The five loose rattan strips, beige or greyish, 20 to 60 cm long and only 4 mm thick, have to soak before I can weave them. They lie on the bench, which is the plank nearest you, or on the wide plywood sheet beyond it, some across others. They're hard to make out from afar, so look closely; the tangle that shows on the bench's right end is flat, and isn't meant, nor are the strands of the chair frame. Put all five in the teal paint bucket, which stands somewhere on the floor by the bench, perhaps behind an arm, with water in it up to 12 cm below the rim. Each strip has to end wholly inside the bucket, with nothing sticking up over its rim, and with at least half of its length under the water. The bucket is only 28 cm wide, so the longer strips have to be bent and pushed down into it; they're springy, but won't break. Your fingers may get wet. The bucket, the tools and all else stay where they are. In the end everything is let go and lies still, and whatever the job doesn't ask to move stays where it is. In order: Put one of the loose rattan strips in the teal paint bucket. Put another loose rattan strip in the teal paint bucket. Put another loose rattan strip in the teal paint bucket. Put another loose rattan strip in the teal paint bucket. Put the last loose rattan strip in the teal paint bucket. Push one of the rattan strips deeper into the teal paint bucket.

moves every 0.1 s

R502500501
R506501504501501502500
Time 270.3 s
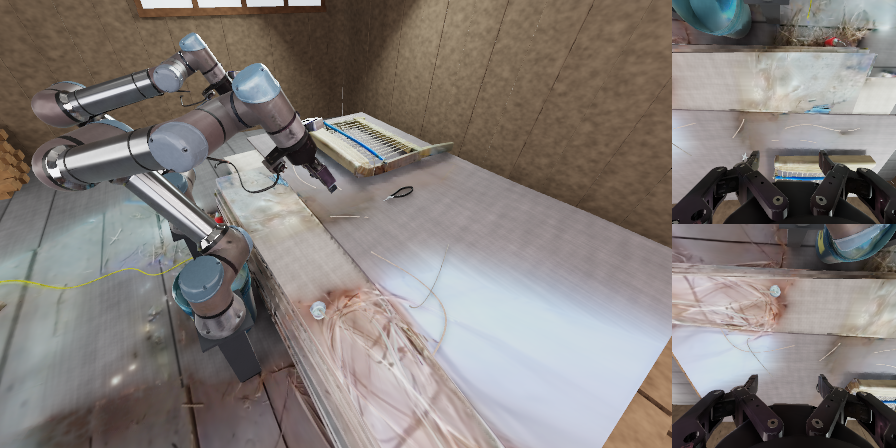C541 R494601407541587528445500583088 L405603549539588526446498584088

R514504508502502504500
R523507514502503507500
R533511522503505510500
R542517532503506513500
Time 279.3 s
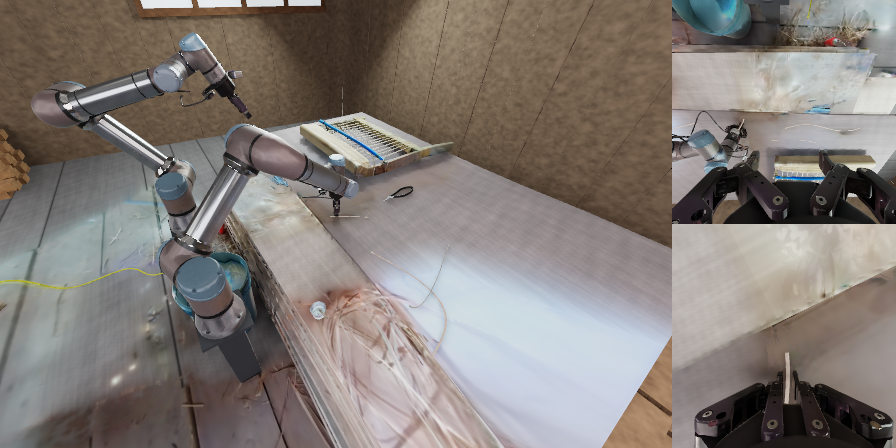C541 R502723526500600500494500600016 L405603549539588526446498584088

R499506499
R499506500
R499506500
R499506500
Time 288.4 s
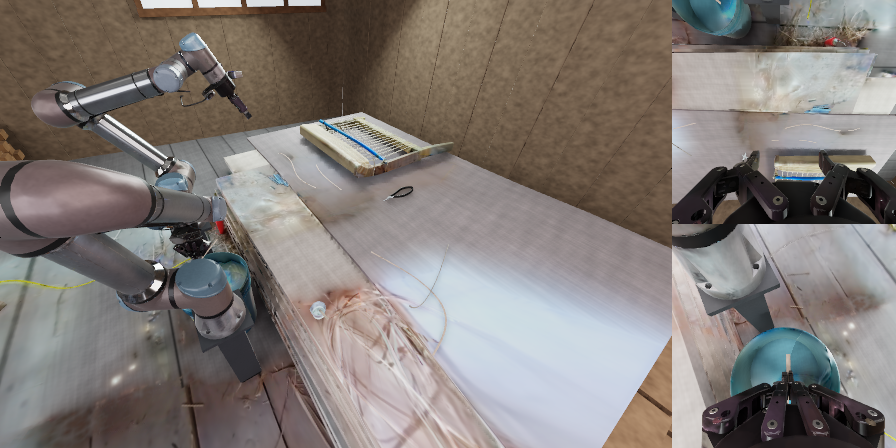C541 R371696417502598483401500489003 L405603549539588526446498584088

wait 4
R501505496498500499498
R502510492496500499498
R502514489493500499498
R503517486492500499498
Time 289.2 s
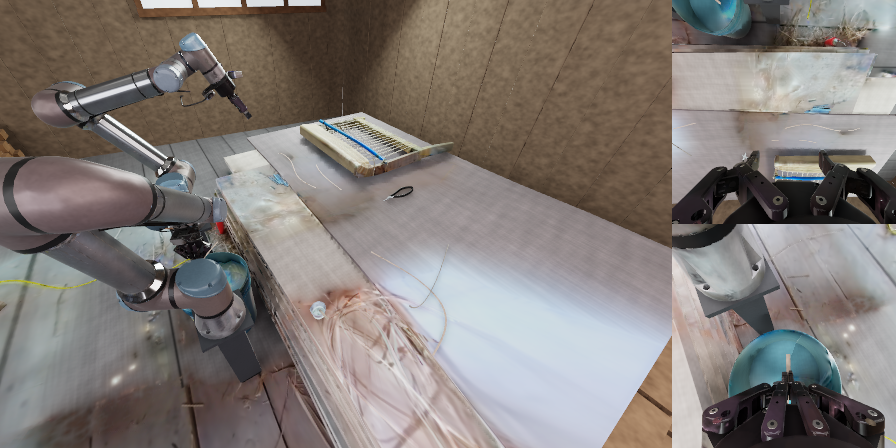C541 R371697416502598480401500489003 L405603549539588526446498584088

R503519485491500499498
R503517486492499499498
R503517486491499499498
R502518486491499498498
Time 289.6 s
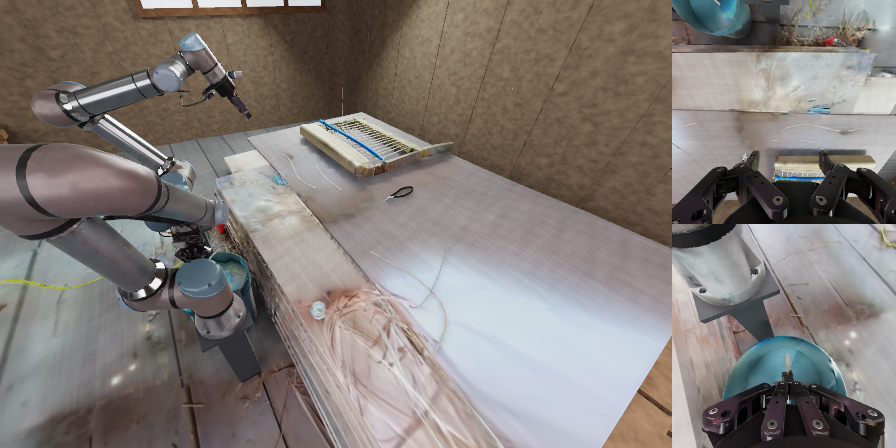C541 R372702412503596473401500489003 L405603549539588526446498584088

R502519486491500498498
R502520485491500498498
R502520485490500499498
R502518486491500499498
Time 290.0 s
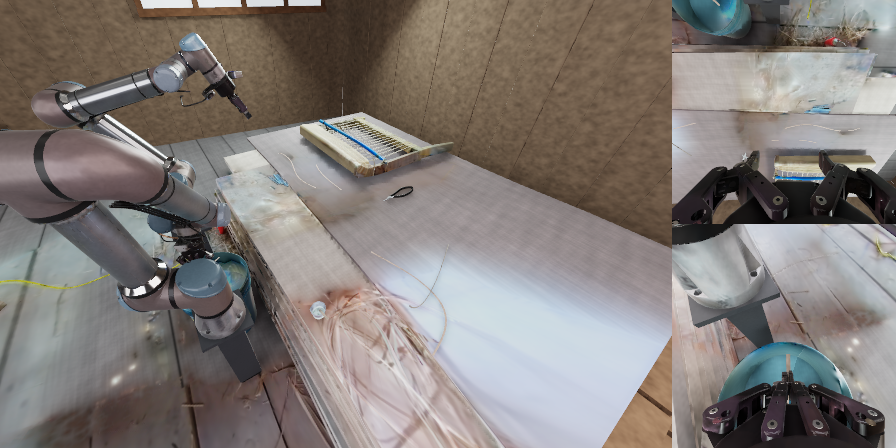C541 R372706409504594466401500489003 L405603549539588526446498584088

R502519490493500499498
R501521493495500499498
R501523496
R501524498
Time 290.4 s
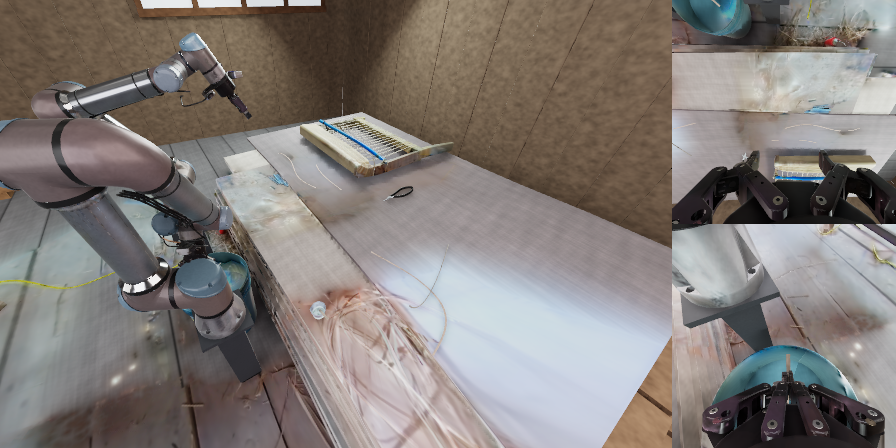C541 R372711407504592461401500489003 L405603549539588526446498584088

R500525498
R500525499
R500525499
R500521499
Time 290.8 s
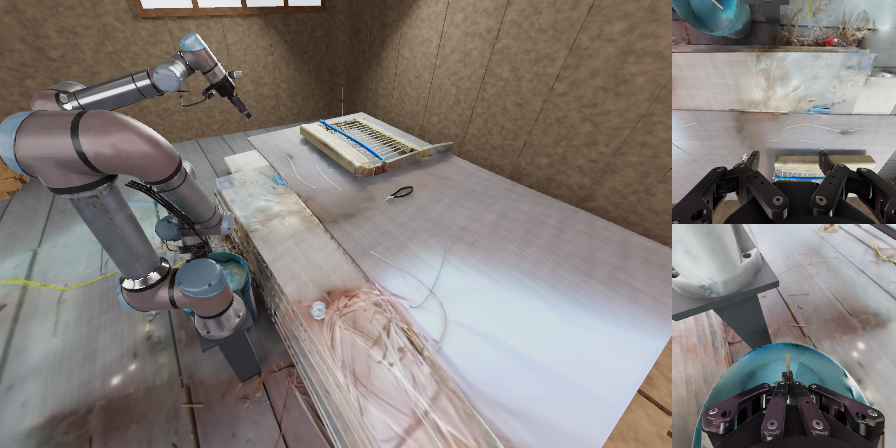C541 R372717407504592461401500489003 L405603549539588526446498584088

R500521499
R501521499
R501522499
R501524499499500500498
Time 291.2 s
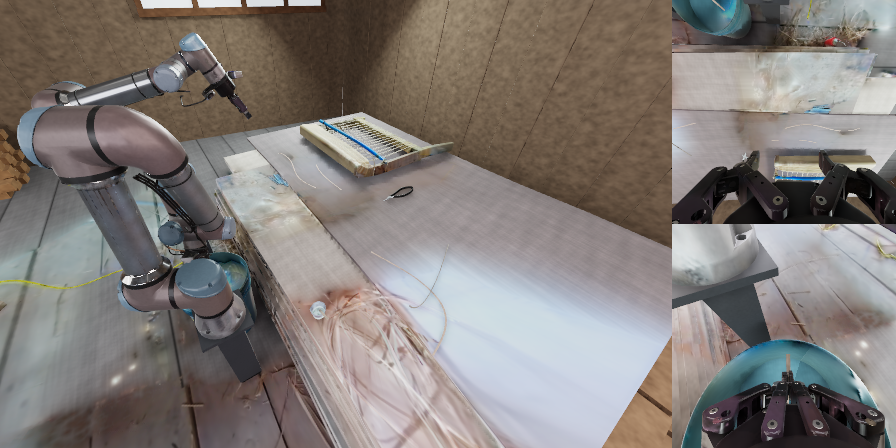C541 R372722407505592461401500489003 L405603549539588526446498584088

R501524499
R500525499
R500525499
R500521499
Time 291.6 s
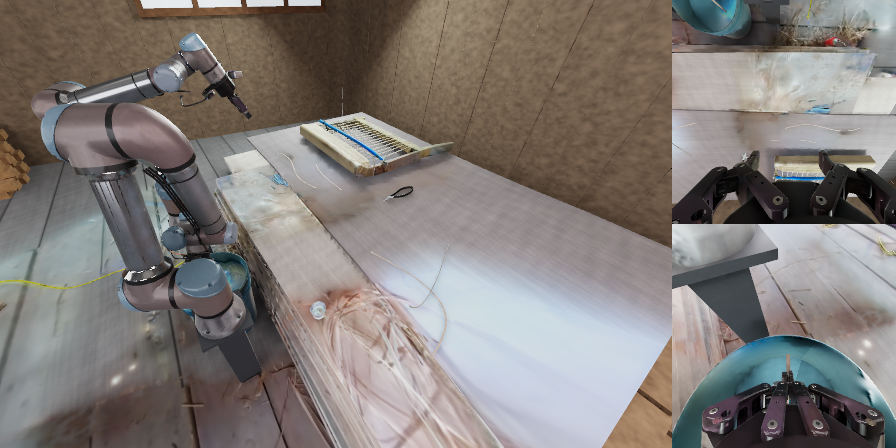C541 R372728407504592460401500489003 L405603549539588526446498584088

R500521499
R500521499499500500498
R500522499
R500524499
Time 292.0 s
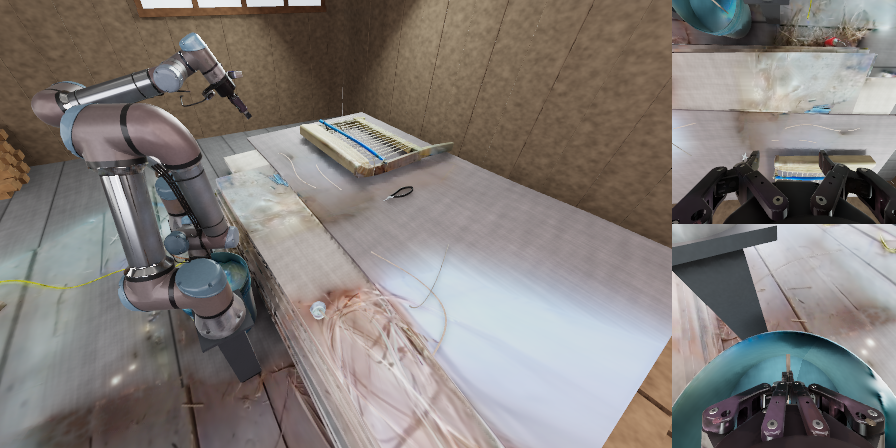C541 R372733406504591460401500489003 L405603549539588526446498584088

R500525500
R500525500
R500525500499500500498
R500521500
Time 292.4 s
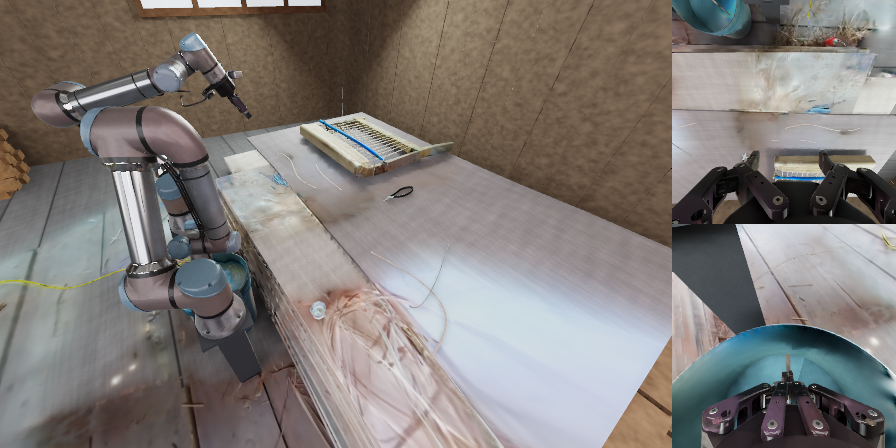C541 R372739406504591459401500489003 L405603549539588526446498584088

R500521500
R500521500
R500523500
R500524500
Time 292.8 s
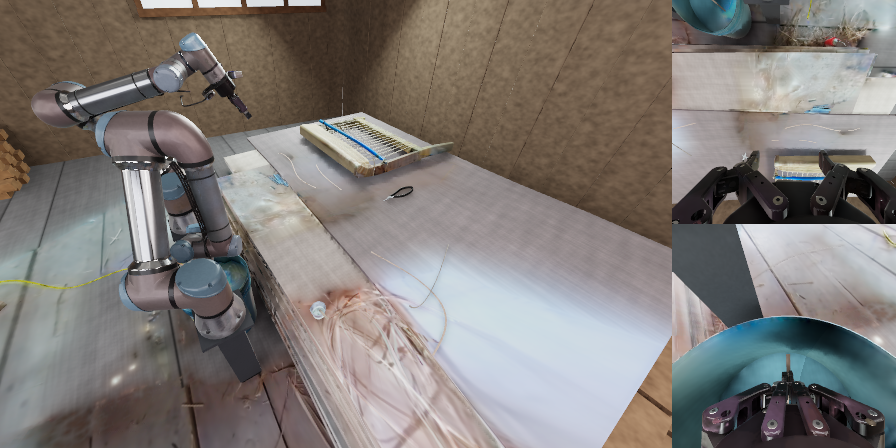C541 R372744406504591459401500489003 L405603549539588526446498584088

R500525500499500500498
R500525500
R500526500
R500521500
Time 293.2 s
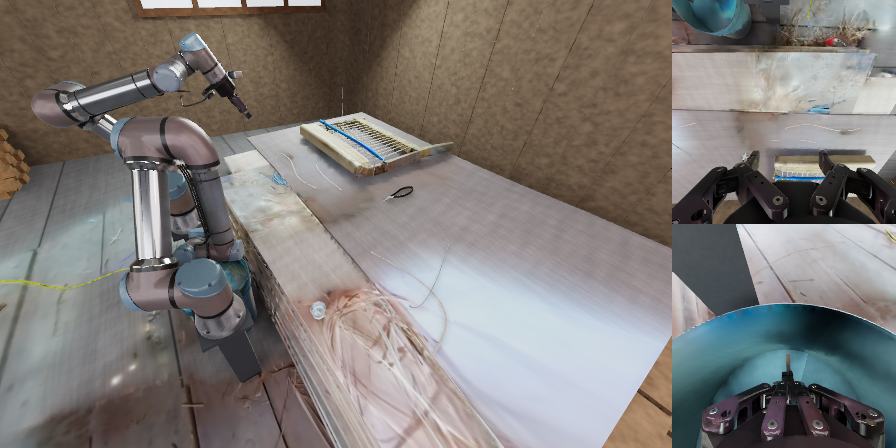C541 R372749406504591458401500489003 L405603549539588526446498584088

R500521500
R500521500
R500523500
R500524500499500500498
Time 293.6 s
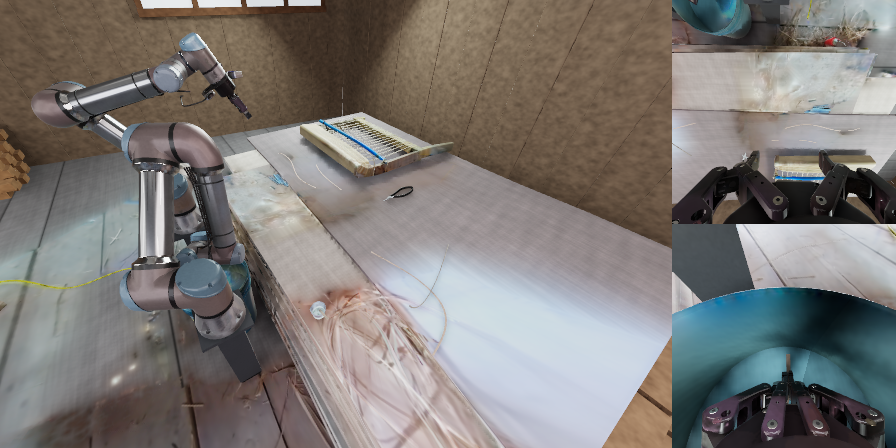C541 R372754406504591458401500489003 L405603549539588526446498584088

R500525500
R500526500
R500526500
R500521500
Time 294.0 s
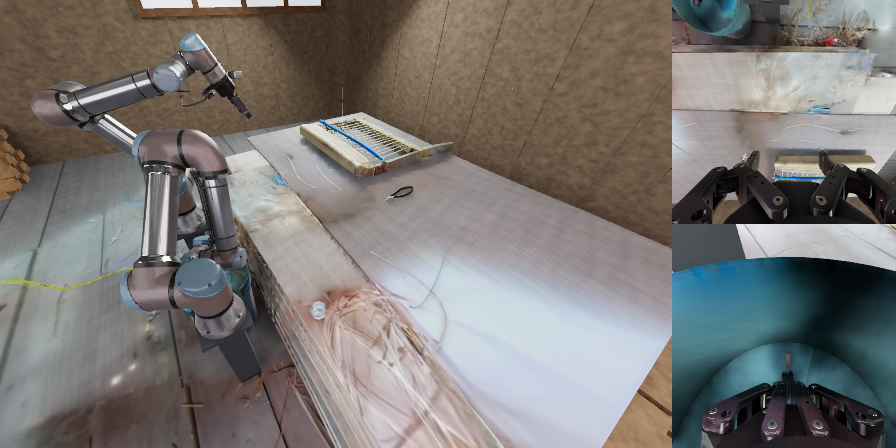C541 R372760406504590457401500489003 L405603549539588526446498584088

R500521500
R500522500499499499498
R500523500
R500524500
